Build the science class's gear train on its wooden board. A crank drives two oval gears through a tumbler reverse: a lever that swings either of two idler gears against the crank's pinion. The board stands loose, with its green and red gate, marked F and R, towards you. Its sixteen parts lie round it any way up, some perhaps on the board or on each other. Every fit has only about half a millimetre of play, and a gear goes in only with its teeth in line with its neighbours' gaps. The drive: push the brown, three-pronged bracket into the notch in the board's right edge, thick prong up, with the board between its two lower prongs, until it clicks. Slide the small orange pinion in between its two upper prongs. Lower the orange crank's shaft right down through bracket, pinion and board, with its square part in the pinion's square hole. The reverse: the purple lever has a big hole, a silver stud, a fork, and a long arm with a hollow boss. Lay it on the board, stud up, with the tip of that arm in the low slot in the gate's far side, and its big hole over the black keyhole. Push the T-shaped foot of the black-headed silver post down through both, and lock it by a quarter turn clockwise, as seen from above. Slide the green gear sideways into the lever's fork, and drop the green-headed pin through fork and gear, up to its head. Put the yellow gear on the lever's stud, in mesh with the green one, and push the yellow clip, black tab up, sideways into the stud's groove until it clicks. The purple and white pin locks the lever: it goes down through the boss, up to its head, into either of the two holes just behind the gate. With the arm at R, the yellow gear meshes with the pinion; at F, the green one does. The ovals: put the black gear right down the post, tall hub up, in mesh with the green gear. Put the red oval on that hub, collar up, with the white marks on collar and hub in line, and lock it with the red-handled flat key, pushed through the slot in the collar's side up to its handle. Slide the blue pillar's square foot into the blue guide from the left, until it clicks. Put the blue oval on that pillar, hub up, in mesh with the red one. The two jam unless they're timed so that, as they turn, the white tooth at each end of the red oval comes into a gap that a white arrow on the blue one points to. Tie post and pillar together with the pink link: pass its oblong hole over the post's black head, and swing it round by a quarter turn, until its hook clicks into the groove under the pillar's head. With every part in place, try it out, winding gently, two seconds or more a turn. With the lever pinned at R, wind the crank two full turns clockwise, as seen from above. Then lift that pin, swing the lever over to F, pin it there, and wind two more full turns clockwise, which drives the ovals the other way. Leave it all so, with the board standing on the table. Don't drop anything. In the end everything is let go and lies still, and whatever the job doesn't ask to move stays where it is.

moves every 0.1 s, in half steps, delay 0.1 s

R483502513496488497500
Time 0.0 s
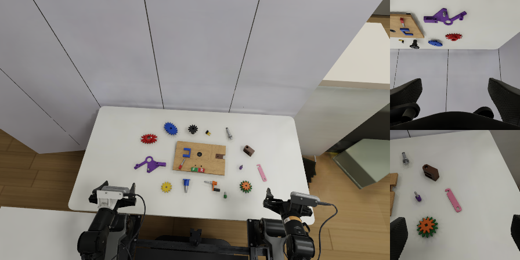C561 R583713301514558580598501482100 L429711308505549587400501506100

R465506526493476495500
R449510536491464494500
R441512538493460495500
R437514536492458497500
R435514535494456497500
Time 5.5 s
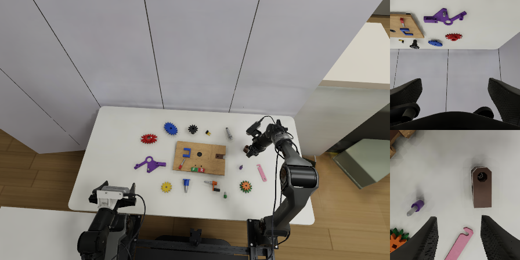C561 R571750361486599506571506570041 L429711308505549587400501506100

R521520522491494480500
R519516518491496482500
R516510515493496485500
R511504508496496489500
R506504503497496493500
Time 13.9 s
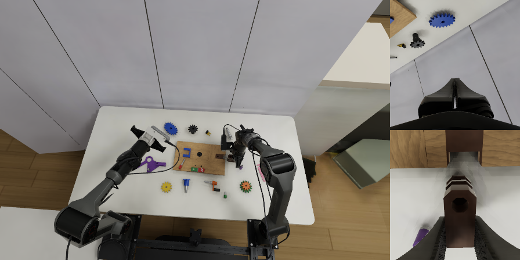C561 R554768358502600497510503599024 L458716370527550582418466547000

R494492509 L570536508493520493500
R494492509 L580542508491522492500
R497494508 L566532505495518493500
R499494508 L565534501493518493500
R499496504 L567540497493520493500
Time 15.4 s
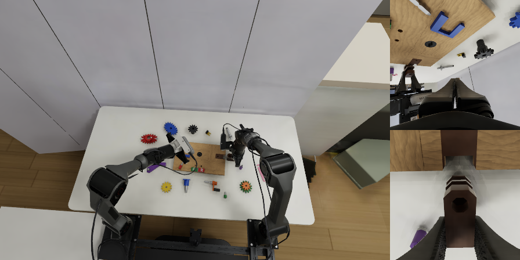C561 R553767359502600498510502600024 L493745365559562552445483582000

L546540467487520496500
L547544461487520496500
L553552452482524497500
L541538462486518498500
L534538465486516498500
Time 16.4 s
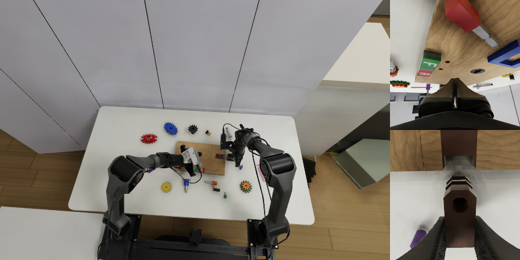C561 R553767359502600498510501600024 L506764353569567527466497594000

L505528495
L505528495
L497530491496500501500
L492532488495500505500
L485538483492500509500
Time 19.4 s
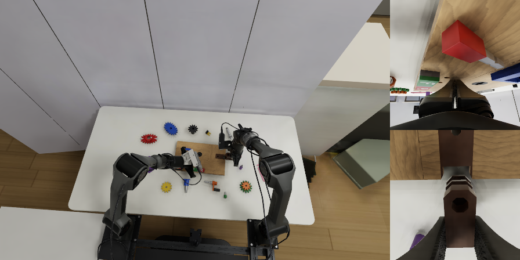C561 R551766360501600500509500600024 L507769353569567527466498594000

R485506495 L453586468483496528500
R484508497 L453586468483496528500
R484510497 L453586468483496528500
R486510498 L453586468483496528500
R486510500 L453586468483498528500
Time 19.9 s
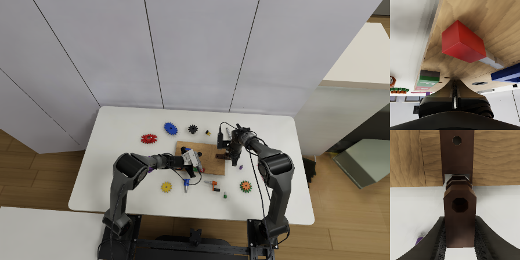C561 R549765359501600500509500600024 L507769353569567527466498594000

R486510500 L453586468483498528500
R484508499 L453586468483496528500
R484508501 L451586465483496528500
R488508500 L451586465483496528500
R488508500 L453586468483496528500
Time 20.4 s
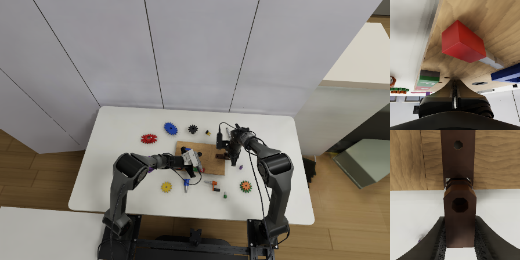C561 R548766359501600499509500600024 L507769353569567527466498594000

R488508500 L453586468483498528500
R488508500 L453586468483498528500
R488508500 L453586468483496528500
R488508500 L451586465483496528500
R490508500 L451586465483496528500
R490506500 L453586468485498528500
R490504500 L453586468485498528500
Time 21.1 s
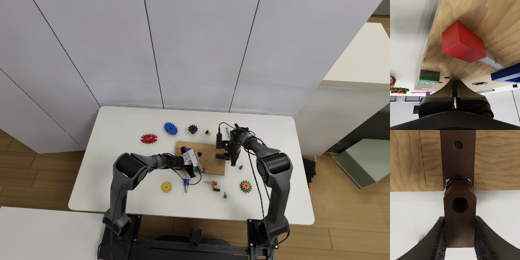C561 R548766359502600499509501600024 L507769353569567526466498594000

R490502500 L453586468483496528500
R492500501 L453586468483496528500
R504498499 L453586468483496528500
R516498499 L453586468483496528500
R516498499 L453586468485496528500
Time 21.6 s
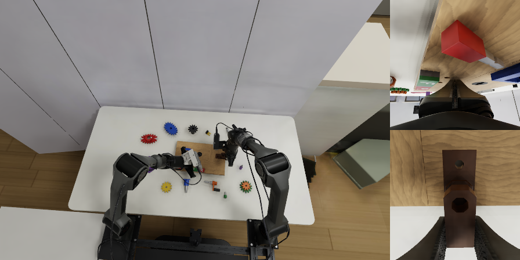C561 R544767360500600500508500600024 L507769353569567526466498594000

R514498498 L453586468483496528500
R513498498 L453586466483496528500
R510498500 L453586468483496528500
R507498497 L453586468483498528500
R505498497 L453586468483498528500
L453586468483496528500
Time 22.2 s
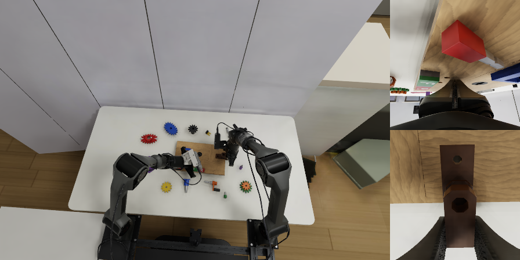C561 R545767360500600500509500600024 L507769353569567527466498594000

L451586465483496528500
L451586465483496528500
L453586468485496528500
L453586466483498528500
L453586466483496528500
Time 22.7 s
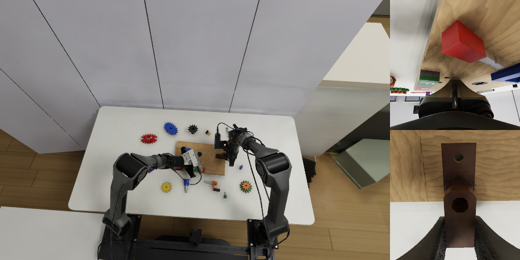C561 R546767360501600499509501600024 L507769353569567527466498594000

R498500500502500502490 L453586468483496528500
R496502499 L451586467483496528500
R490502500 L451586465483498528500
R482500501 L453586466483498528500
R475500502 L453586468483496528500
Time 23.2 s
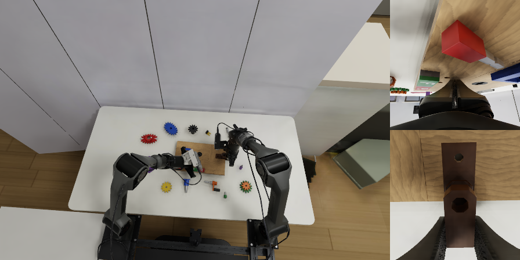C561 R546767360501600500509500600024 L507769353569567527466498594000

R473500503 L453586468483496528500
R473500503 L453586468483496528500
R471500505 L453586468483496528500
R467500504 L451586467483496528500
R469500505 L451586467483496528500
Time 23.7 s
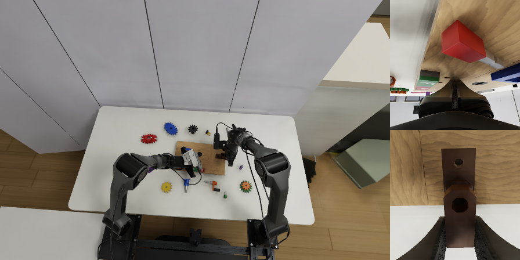C561 R545767360501600500509500600024 L507769353569567527466498594000

R465500504 L453586468483496528500
R459498505503498505490 L453586468483496528500
R459498505503498505490 L451586467483498528500
R459500505503498507490 L453586466483498528500
R461500503503498507490 L453586466483498528500
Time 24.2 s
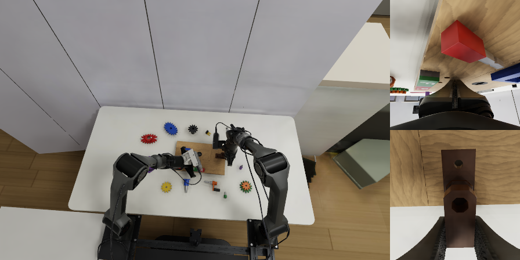C561 R544767360503600500509500600024 L506769353569567527466498594000

R461500503503498507490 L453586466483498528500
R461500501501498506490 L453586466483498528500
R461500501501498506490 L453586466483498528500
R461500501501498506490 L453586466483498528500
R461500501503498507490 L453586466485498528500
R461500501503498507490 L453586466485498528500
R469498501503498507490 L453586466483498528500
R480498499501498506490 L454586464483498528500
R480498499501498506490 L453586466483496528500
R486500500501498506490 L454586464483498528500
R490500498501498506490 L454586464483498528500
R494500499501498506490 L454586464483498528500
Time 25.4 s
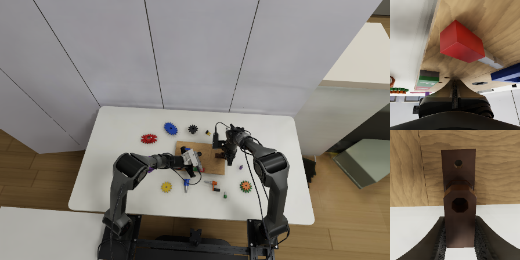C561 R544767360503600500509500600024 L506769353569567527466497594000

R498500498501498506490 L453586466483498528500
R504502499501498506490 L453586466483498528500
R507502497 L453586466483498528500
R507502497 L453586466483496528500
R507500497 L453586466483496528500
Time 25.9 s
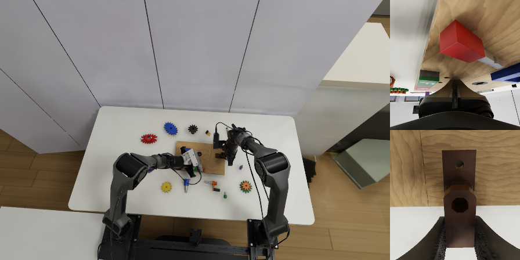C561 R544767360500600500508500600024 L506769353569567527466497594000

R507500497 L454586464483498528500
R507500497 L454586464483498528500
R507500497 L454586464483498528500
R507500497 L453586466483498528500
R505500497 L453586466483498528500
L453586466483496528500
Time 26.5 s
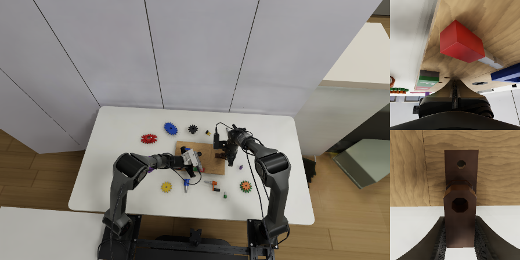C561 R544767360499600500507500600024 L506769353569567527466497594000

L453586466483496528500
L454586464483498528500
L454586464483498528500
R499500504 L454586464483498528500
R497500508 L453586466483498528500
R488500508 L453586466483498528500
R481500507 L453586466483496528500
R482500509 L454586464483496528500
R478500510 L453586466483498528500
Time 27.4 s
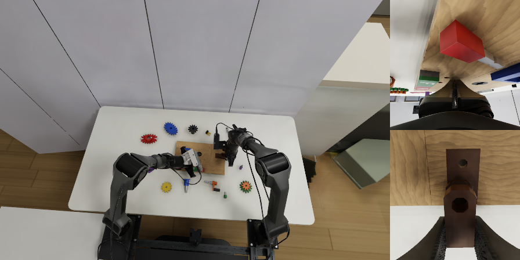C561 R544767360499600500508500600024 L506769353569567527466497594000

R474500510 L454586464483498528500
R472500507 L454586464483498528500
R472498507 L454586464483498528500
R470498507 L453586466483498528500
R473498505 L454586464483498528500
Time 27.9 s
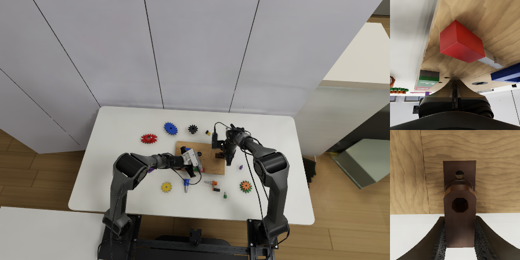C561 R542767360499600500508500600024 L506769353569567527466497594000

R477498506 L454586464483496528500
R481498505 L453586466483498528500
R485498506 L454586464483498528500
R485498506 L454586464483498528500
R485498506 L453586466483498528500
R485498506 L453586466483498528500
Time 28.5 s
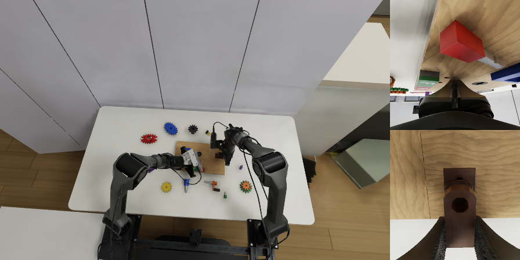C561 R540767361499600500508500600024 L506769353569567527466497594000

R485498504 L453586466483496528500
R489498502 L453586466483496528500
R489498502 L453586466483498528500
R489498502 L454586464483498528500
R492498501 L454586464483498528500
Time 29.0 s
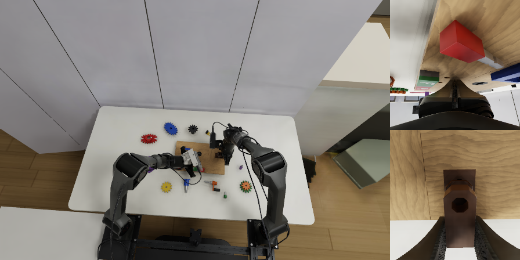C561 R540767361500600500508500600024 L506769353569567527466498594000

R492498501 L454586464483498528500
R492498499 L454586464483498528500
R498498500 L455586464483498528500
R502496498502500502490 L455586464483498528500
R504498499 L455586464483498528500
R509498497 L454586464483498528500
R508498499 L454586464483498528500
R508498499 L455586464483498528500
R506498499 L455586464483498528500
R506498499 L455586464483498528500
R507498497 L455586464483498528500
R506498499 L455586464483498528500
R506498499 L454586464483498528500
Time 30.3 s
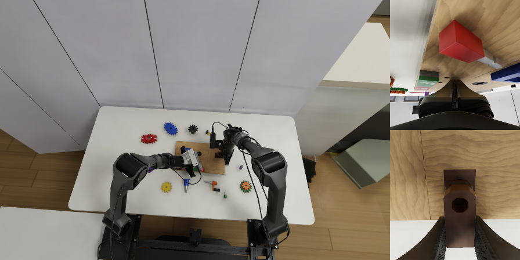C561 R540767361500600501507499600024 L506769354569567527466498594000

R506498499 L454586464483498528500
R506498499 L455586464483498528500
R506498499 L455586464483498528500
R506498499 L455586464483498528500
R504498499 L454586464483498528500
L454586464483498528500
R498500500 L455586464483498528500
R496500501 L455586464483498528500
R491500503 L454586464483498528500
R487498502 L454586464483498528500
R487498504 L455586464483498528500
R487498504 L455586464483498528500
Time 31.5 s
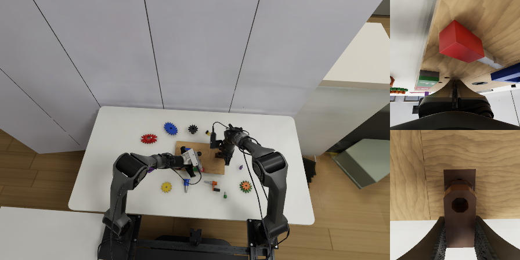C561 R540767361499600501507499600024 L506769354569567527466498594000

R487498504 L454586464483498528500
R487498504 L454586464483498528500
R487498502 L455586464483498528500
R487498502 L455586464483498528500
R487498502 L454586464483498528500
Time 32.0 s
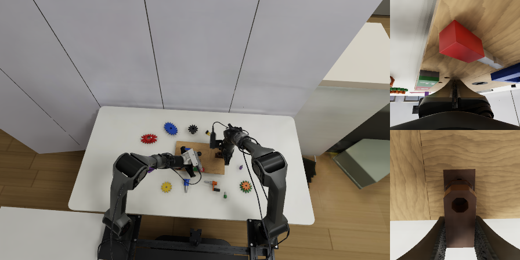C561 R540767361500600500508500600024 L506769354569567527466498594000

R489498502 L454586464483498528500
R489498502 L455586464483498528500
R490498500 L455586464483498528500
R492498501 L455586464483498528500
R490502498 L458584462483498526500
R488506498500498502490 L460580461483500526500
R486508498 L462580461483500526500
R484510497 L464578461484500524500
R484514497 L466576460484500524500
R483516495498496502490 L469574458484502522500
R481516495 L471572458484502522500
R481518495 L473570457486502522500
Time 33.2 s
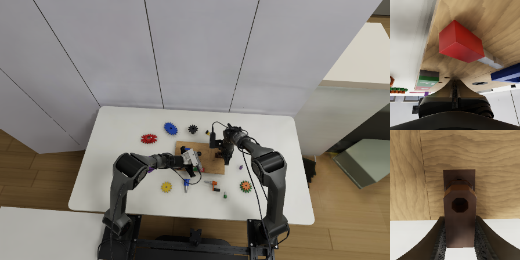C561 R540767361501600500508500600024 L506769354569567527465498594000

R481518493 L473570457486502522500
R481518493 L473570457486504522500
R481518493 L473572455484504522500
R483518493 L473572457486504522500
R483518493 L473570457486504522500
R483518493 L473570457486504522500
R483518493 L473570457486504522500
R483518493 L473570457486504522500
R483518493 L473570457486504522500
R483516493 L473570457486504522500
R483516493 L475570455486504522500
R483518495 L475570455486504522500
R483516495 L475570455486504520500
R483516495500496502490 L477568455486504520500
R482516497 L477568455486504520500
R482516497 L480568454484504520500
R484518497 L480568454486504520500
R484518497 L478568454486504520500
R482516497 L478568454486504520500
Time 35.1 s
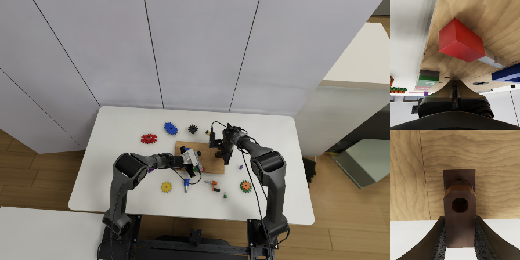C561 R540767362501600500507500600024 L506769354569567527465498594000

R485516495 L477568455486504520500
R485518495 L477568455486504520500
R485518495 L477568455486504520500
R485516495 L477568455486504520500
R485516495 L477568455484504520500
R485518495 L477568455484504520500
R485518495 L477568455486504520500
R484516501503498505490 L477568455486504520500
R481514505505498505490 L477568455486504520500
